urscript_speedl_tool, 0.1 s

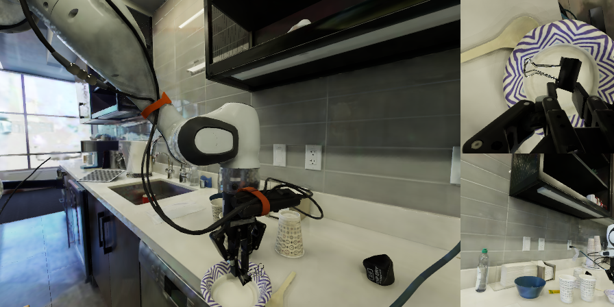R 19 277 383, 0 100 -6, -86 -3 -52, 19. Camera 346, 0 8 100, 100 0 0

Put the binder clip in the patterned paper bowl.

speedl(in_tool([-0.002, 0.005, 0.091, -0.05, 0.01, 0.02]), a=5)
rq_move(255)
